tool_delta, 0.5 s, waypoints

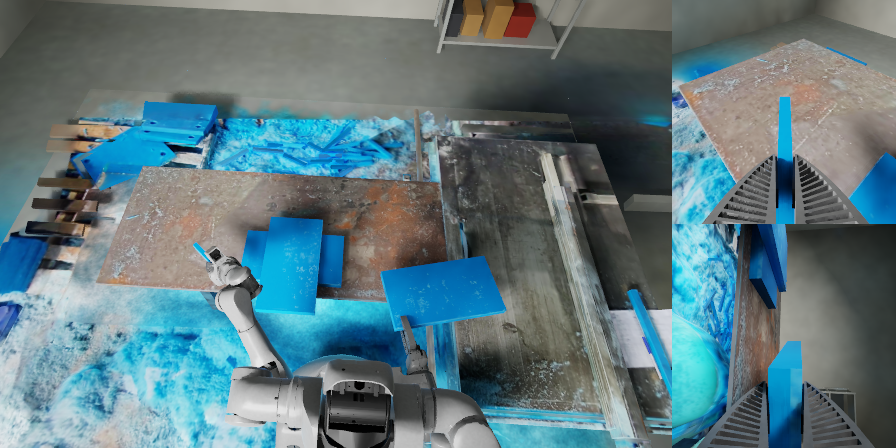R 253 1352 435, -16 11 98, -2 -99 11, 36. L -426 1296 636, -53 67 52, 70 0 72, 16. Camera 1459, 1 85 53, 100 -1 0

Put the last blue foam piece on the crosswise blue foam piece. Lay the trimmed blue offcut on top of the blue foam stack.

R694506546500557494489 L500500500500500500486
